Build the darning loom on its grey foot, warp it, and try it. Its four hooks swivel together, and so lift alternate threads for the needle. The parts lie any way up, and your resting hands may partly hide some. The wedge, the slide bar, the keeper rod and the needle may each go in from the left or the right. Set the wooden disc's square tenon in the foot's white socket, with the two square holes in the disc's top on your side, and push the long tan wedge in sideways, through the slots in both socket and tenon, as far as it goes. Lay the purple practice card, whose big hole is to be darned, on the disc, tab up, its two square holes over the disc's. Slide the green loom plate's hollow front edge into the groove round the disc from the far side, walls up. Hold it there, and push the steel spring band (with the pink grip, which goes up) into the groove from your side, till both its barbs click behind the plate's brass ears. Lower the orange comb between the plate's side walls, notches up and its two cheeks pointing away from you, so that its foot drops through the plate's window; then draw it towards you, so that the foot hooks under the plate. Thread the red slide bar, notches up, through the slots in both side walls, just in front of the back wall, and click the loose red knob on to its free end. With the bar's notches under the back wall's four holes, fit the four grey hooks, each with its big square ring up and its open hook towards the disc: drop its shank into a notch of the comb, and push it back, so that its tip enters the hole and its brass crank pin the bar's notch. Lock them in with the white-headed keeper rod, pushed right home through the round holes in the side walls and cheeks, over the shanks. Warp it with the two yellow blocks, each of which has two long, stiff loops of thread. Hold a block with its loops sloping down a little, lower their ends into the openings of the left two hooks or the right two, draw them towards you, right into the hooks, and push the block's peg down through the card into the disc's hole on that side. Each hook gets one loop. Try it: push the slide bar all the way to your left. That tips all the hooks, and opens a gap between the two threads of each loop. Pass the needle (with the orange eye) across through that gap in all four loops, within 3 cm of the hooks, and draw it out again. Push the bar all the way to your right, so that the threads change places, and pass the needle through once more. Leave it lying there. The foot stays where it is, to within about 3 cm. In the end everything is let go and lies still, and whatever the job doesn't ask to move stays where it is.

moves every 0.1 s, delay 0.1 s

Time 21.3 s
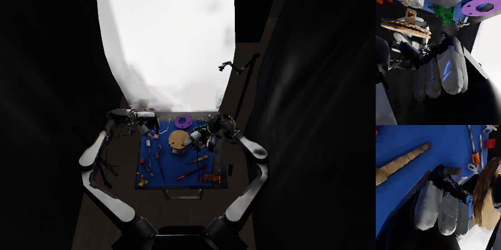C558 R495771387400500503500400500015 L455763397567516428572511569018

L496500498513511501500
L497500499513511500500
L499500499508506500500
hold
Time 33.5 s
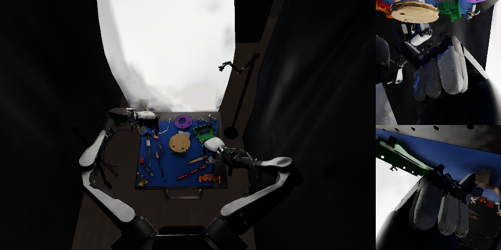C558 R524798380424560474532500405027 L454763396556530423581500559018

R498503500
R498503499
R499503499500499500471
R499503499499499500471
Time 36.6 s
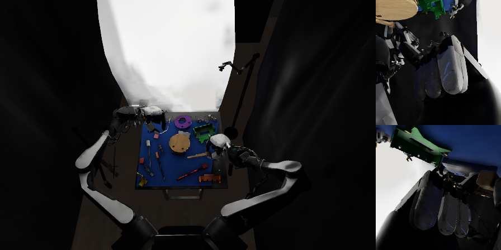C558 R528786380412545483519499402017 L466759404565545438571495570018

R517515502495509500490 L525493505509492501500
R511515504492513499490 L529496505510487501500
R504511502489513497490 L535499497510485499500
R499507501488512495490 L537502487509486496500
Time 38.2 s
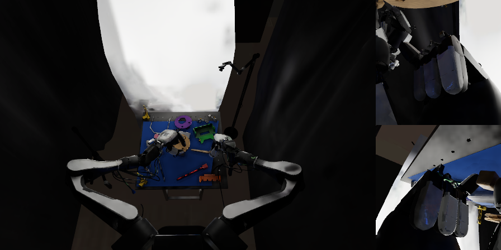C558 R529790385420560503474469409017 L493770376593527475531481593018

R487499501 L499511482496498498500
R494500500 L497509484496498497500
R497500500 L496509484495498498500
L497508486496499499500
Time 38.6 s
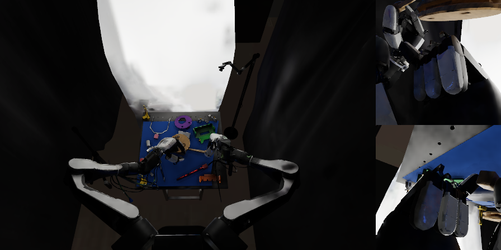C558 R526789385420560503473468409017 L492774370594523475528485595018

L498506490497499498500
L498506492497499499500
L498505493
L499504493498499499500
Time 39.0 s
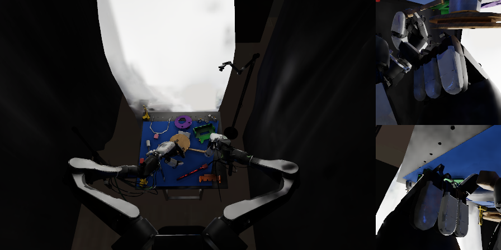C558 R525789385420560503473468409017 L491775367595520476527488596018

L498504493
L498504493498499499500
L499503495
L500501498
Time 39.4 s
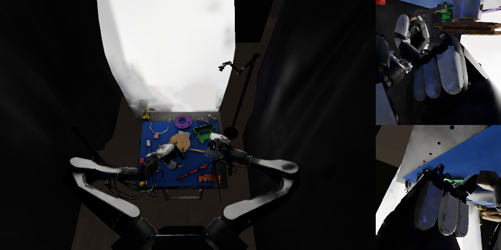C558 R525789385420560503473468409017 L491777364596518477525491596019

hold
hold
R510497502504503497490 L509507494503500502500
R519494505508505494490 L518513489506501505500
R521499504510504494490 L527515480503501505500
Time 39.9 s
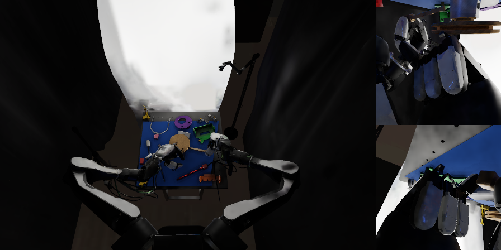C558 R528788387422562509469474409017 L492779364595524479525485596019

R517504501510503496490 L528513475501501504500
R513507498508501496490 L525510476500501502500
R510506497505500496490 L519507482499501501500
R504505497508498499490 L511504490
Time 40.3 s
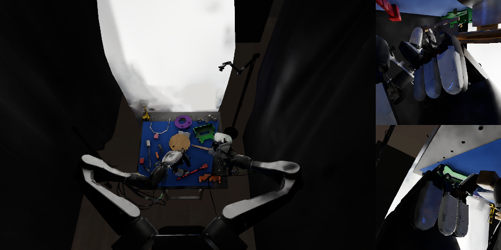C558 R532789387425563518466486407017 L500783356593530479526485595019

R499504496512496501490 L505501496
R496505493509495500490
R494504492505496500490
R493502495503497501490
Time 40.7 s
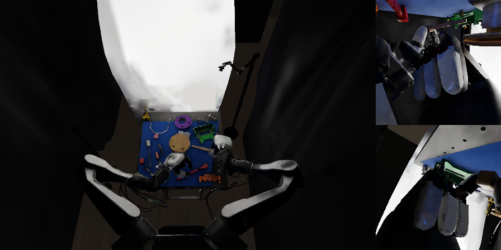C558 R531790387422559523470498405017 L501784355593529478527486595019

R492502495502497501490
R492502496502498501490
R492501496502498501490
R492501496502497502490
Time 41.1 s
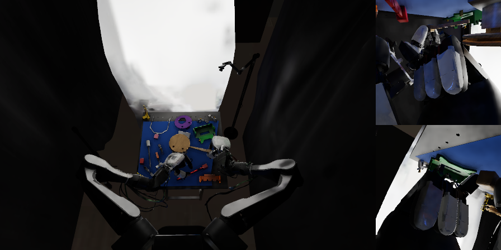C558 R528790386421557523473501404017 L501784355593529478527486595019

R494501497
R498502498
hold
hold
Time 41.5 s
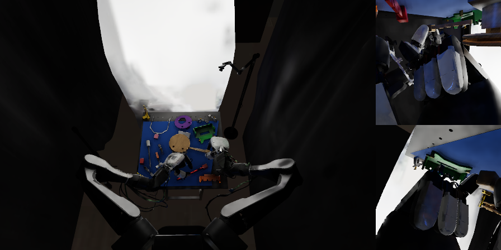C558 R526790386419555522475502403017 L501784355593529478527486595019

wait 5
R496499500498500500490
R493499501
R490498502497500501490
R492498501
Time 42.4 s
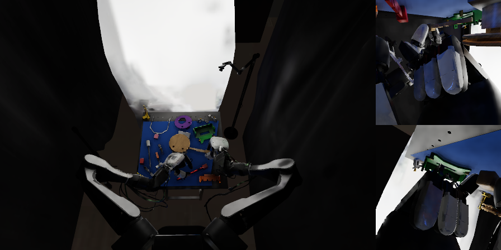C558 R525790385420557520475499403017 L501784355593529478527486595019

R493498502
R494499503
R494499502
R495499501
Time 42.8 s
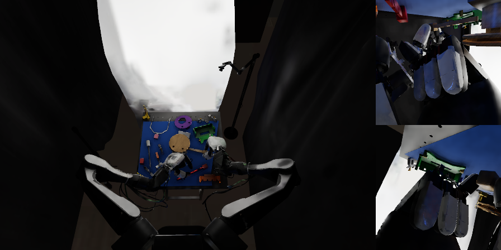C558 R522790385420556519476498403017 L501784355593529478527486595019

R497499501
R498499501
hold
hold
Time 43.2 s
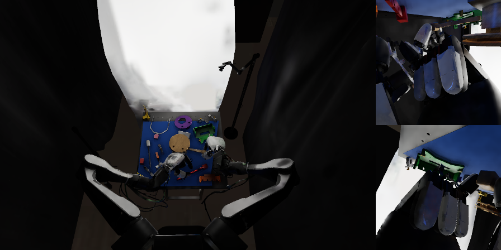C558 R521790385419556519476498403017 L501784355593529478527486595019

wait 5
R505501501
R508501502
R510501503
R511501502
R505501502
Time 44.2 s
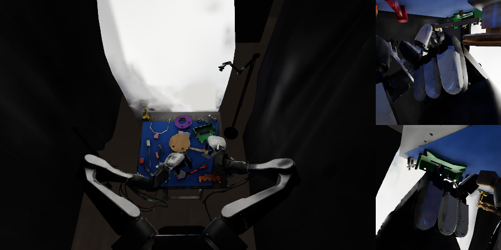C558 R523790386419555519475498403017 L501784355593529478527486595019

R499501501
R496500500
R495500499
R496500500
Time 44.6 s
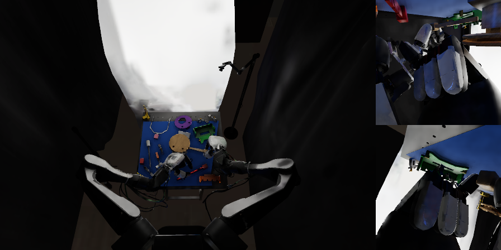C558 R523790387420556519475498403017 L501784355593529478527486595019

R498500500
hold
hold
hold
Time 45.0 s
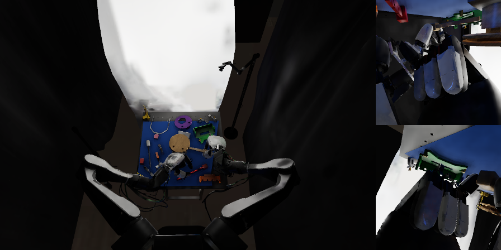C558 R523790387420556519475498403017 L501784355593529478527486595019

R499500499
R498500499
R500499499498500500490
R502498500497500500490
R498498501
R494498502
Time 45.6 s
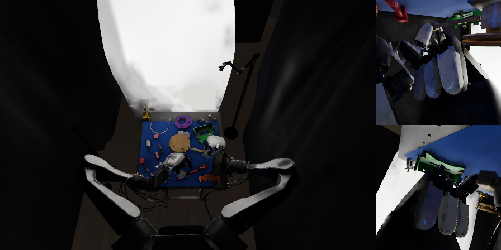C558 R522790386419557517476495403017 L501784355593529478527486595019

R492499502
R490500501
R491500502
R491500502
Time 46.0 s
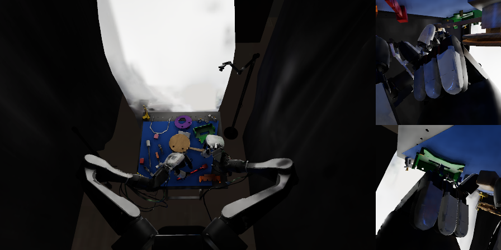C558 R519790387420557518475495403017 L501784355593529478527486595019

R492500502
R492500501
R493500501
R493500501
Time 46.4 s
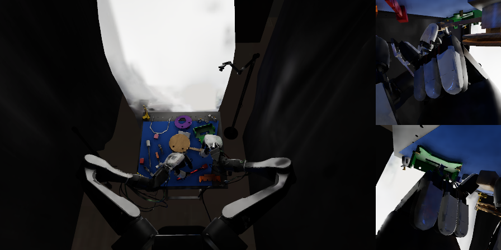C558 R518790388420557518475495403017 L501784355593529478527486595019

R495500501
R496499501
R497499500
R498499500
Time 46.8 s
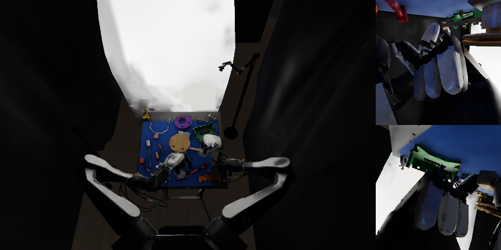C558 R517790388420557518475495403017 L501784355593529478527486595019

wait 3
R502500500
R506500499
R509500498
R512500498
R514501499
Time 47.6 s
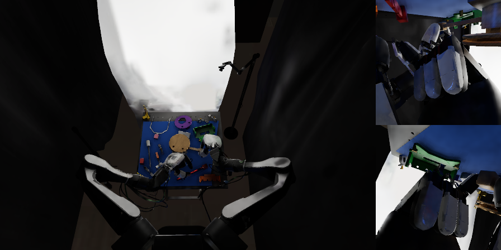C558 R517789388418555517477495403017 L501784355593529478527486595019

R516501499
R517502499500502497490
R519502500500502496490
R522503500500503496490
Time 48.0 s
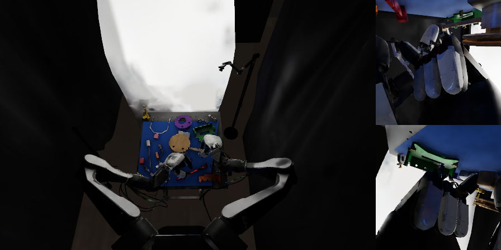C558 R517789387417554516478495403017 L501784355593529478527486595019

R521503500500503496490
R519503501500503496490
R517503502500502496490
R517503502500502496490
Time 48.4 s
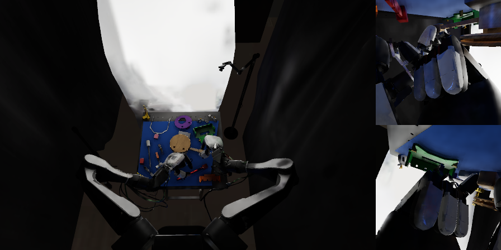C558 R517789386417553515478494403017 L501784355593529478527486595019

R516503502500503496490
R517504502500503496490
R515503503500503496490
R510501503500502498490
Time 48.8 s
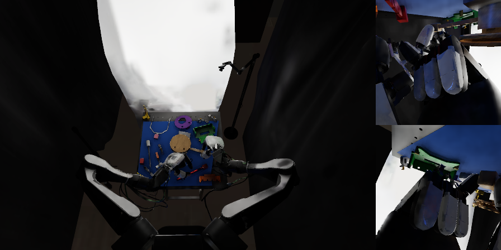C558 R522790385420557516476494403017 L501784355593529478527486595019

R498498503
R491499498500498502490
R490500496499498502490
R492500496
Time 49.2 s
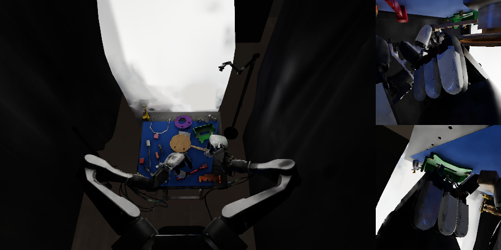C558 R525790387421558520473496404017 L501784355593529478527486595019

R495500498
R498500500
hold
hold
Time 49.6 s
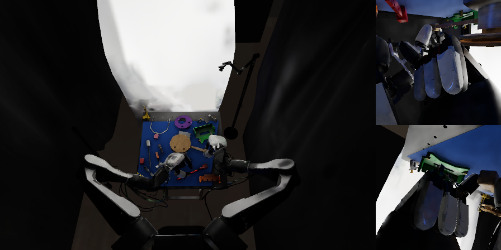C558 R524790387420557519474495403017 L501784355593529478527486595019

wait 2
R502498500498496500490
R503497501495493500490
R507498502495492501490
R511500504496493503490
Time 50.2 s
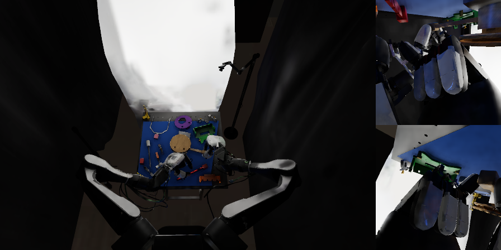C558 R522790385418556508483489402017 L501784355593529478527486595019

R508501503497496501490
R502500501
R496499500
R495499501
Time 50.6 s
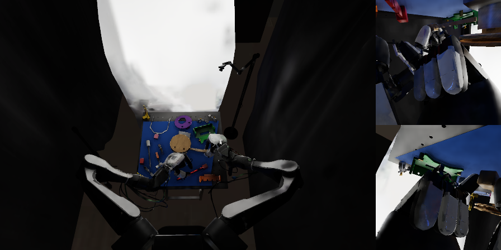C558 R524790387417556504487487402017 L501784355593529478527486595019

R497500501
hold
hold
hold
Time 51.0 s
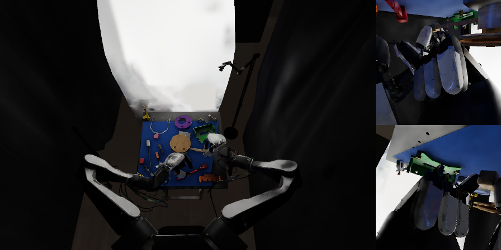C558 R523789387417556503487487402017 L501784355593529478527486595019

hold
R505501501
R509501501
R511501501
R512501501
R506501502
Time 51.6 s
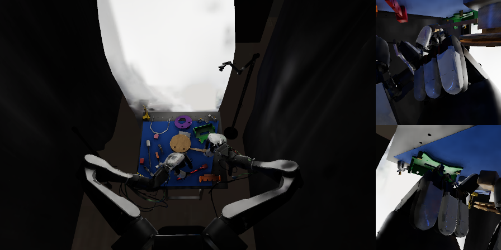C558 R524789387416555503487487402017 L501784355593529478527486595019

R500501501
R497500501
R496500500
R495500500
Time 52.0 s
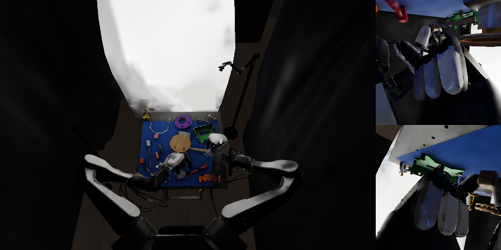C558 R524790387417556503487487402017 L501784355593529478527486595019

R497500500
hold
hold
hold
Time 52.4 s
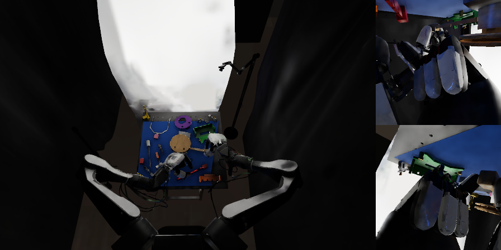C558 R524790387417556503487487402017 L501784355593529478527486595019

R501500501
R501499502
R497499502
R494500502
R491500502
R491500502
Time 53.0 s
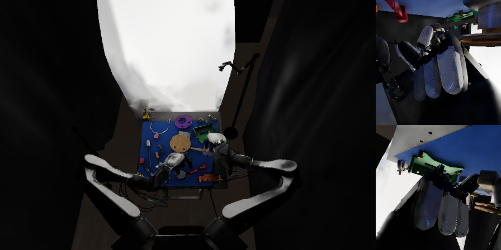C558 R522790388417556503487487402017 L501784355593529478527486595019

R492500502
R493500501
R490500501
R491499500
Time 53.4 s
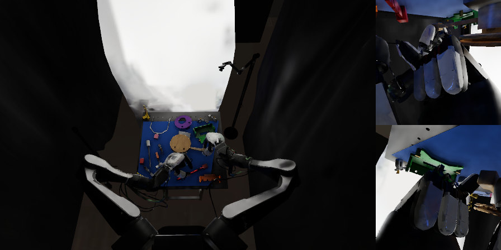C558 R521790388418558503487487402017 L501784355593529478527486595019

R491499500
R490498501
R491498501
R492498500
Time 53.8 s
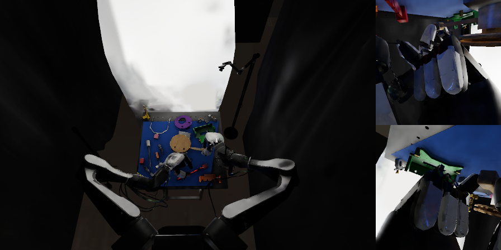C558 R521790389419558504486487402017 L501784355593529478527486595019

R493498500
R493498500
R493498500
R493498500
R494498499
R495498500
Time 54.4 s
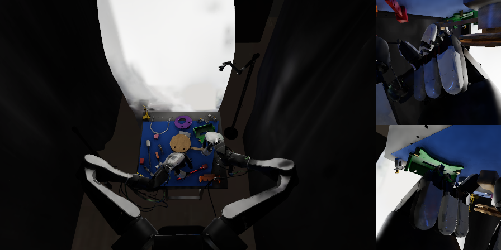C558 R520790389418558504486487402017 L501784355593529478527486595019

R496498500
R497499500
R498499499
R498499499
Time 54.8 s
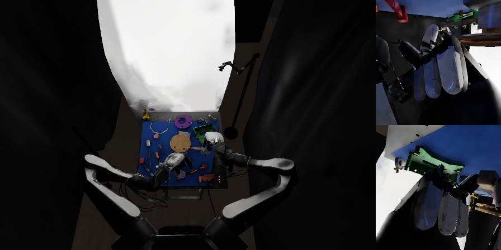C558 R520790390418557505486488402017 L501784355593529478527486595019

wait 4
R503500498
R507500498
R510501497
R512502497
R514503497
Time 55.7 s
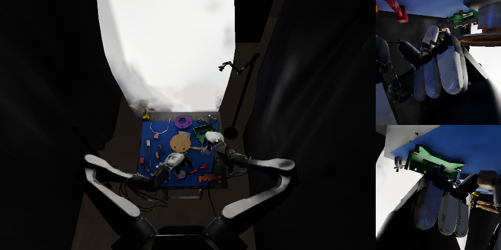C558 R520789390416554505486488402017 L501784355593529478527486595019

R515503496
R518504496500500496490
R520505497500500496490
R519505499500501495490
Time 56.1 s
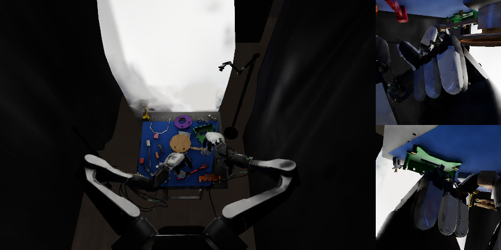C558 R520788388415552503488487402017 L501784355593529478527486595019

R519504501500501495490
R518504502501501495490
R518504502501501495490
R519505502501501494490
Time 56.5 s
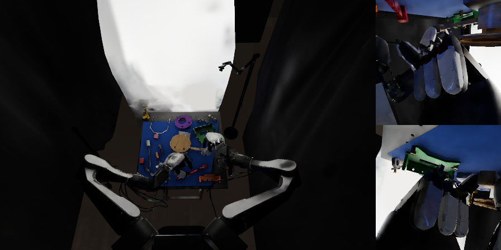C558 R520788388414552503488486402017 L501784355593529478527486595019

R518505502501501494490
R517504503501501495490
R514503502500501496490
R512503502500501496490
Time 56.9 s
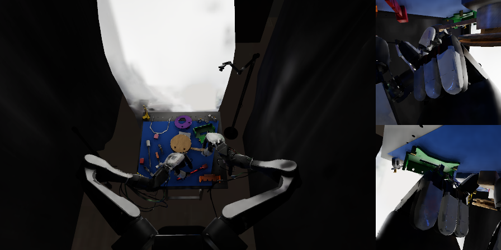C558 R520789387415553502489485402017 L501784355593529478527486595019

R510503502501501497490
R509502503502501497490
R509502503501502498490
R506501503
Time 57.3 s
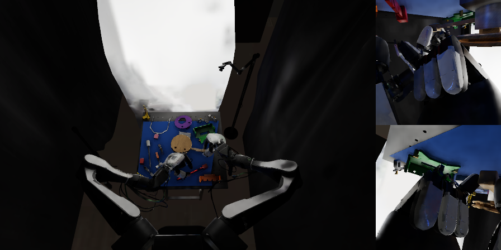C558 R524790387417556503487486402017 L501784355593529478527486595019

R496499502
R491499498
R492499497
R493500497
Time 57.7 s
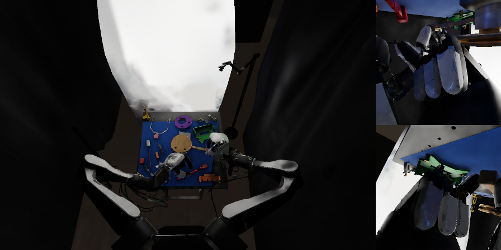C558 R526790388418557505485487402017 L501784355593529478527486595019

R496500499
R497500500
hold
hold
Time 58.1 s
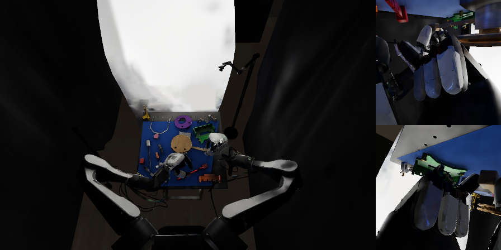C558 R525790388417556504486487402017 L501784355593529478527486595019

hold
hold
R505500499501496500490 L491493509501503500500
R509501498502493500490 L482485518502506499500
R511502496502493499490 L476484523503505500500
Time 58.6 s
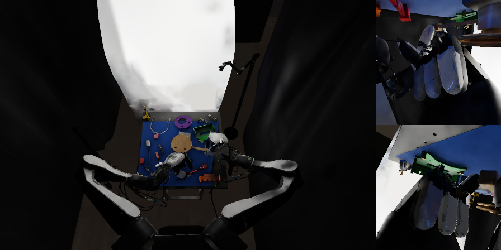C558 R525789388416554502491489401017 L500781356592527472532486594019

R507502498501496498490 L470488529504504501500
R501501499 L469491529504506500500
R497499499 L469495529504506501500
R497500500 L467498531504506502500
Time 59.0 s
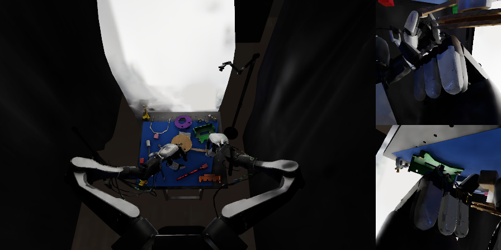C558 R526790387417556498495489401017 L492776366591524466539481590019

R498501500 L467498532504506501500
R499502500 L469500530504505502500
L469502531505505501500
L469502531505506500500
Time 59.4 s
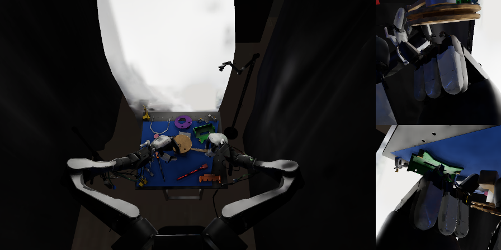C558 R525790387417556498495489401017 L482775375587523457548478585019

L471502531505506501500
L472505530504506501500
L474506529504506499500
L476507527504506499500
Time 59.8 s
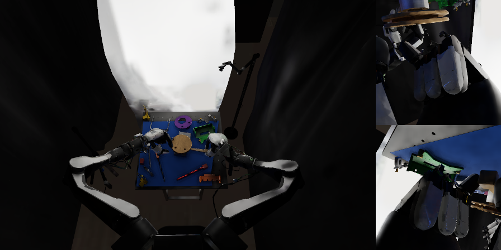C558 R525790387417555498495489401017 L472775386583523450555474579019

L485506518503504500500
L489508514502503500500
L492509510501503499500
L492511510502502500500
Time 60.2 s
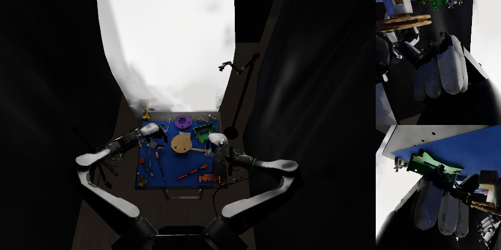C558 R525790387417555498495489401017 L466777392581524446559471576019

L493509508501502500500
L495507506
L496507506501502500500
L496506505
